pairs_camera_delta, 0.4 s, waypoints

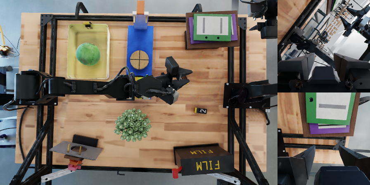R 421 -262 555, -1 3 100, -4 -100 3, 47. L 174 -56 536, 95 -25 18, -3 -64 -77, 38. Camera 737, -2 -3 -100

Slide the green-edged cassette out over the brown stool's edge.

R: position x=+1 y=-5 z=+1 rotation rx=+0.0 ry=+0.1 rz=+0.2 grip=+1 | L: position x=+0 y=-25 z=-2 rotation rx=+4.3 ry=+0.7 rz=-1.0 grip=+5
